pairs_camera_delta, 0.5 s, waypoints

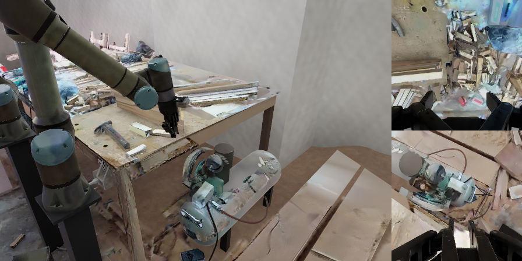R -92 11 1155, 15 82 56, -26 58 -78, 26. L -661 -495 1376, 33 60 73, -71 -35 61, 88. Camera 649, 0 -88 -48

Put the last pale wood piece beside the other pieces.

R: position x=-69 y=+9 z=+85 rotation rx=-8.0 ry=-5.5 rz=-1.6 grip=-26
